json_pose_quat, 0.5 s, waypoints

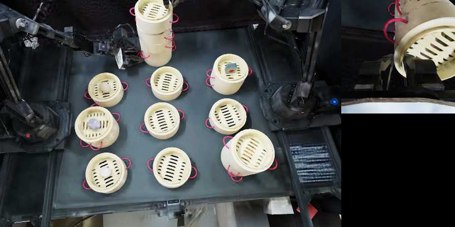R 324 -45 246, 34 10 -93, -17 98 4, 13. L 295 92 24, 15 -85 -51, 98 18 -1, 40. Camera -290 -3 778, 37 -2 -93, -8 -100 -2
{"right": {"position": [0.324, -0.045, 0.246], "rotation": [0.178, -0.080, 0.980, 0.035], "gripper": 0.013}, "left": {"position": [0.295, 0.092, 0.024], "rotation": [0.377, 0.554, 0.669, -0.319], "gripper": 0.040}}

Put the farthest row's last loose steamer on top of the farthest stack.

{"right": {"position": [0.324, -0.042, 0.237], "rotation": [0.173, -0.083, 0.981, 0.028], "gripper": 0.000}, "left": {"rotation": [0.378, 0.554, 0.670, -0.320], "gripper": 0.000}}
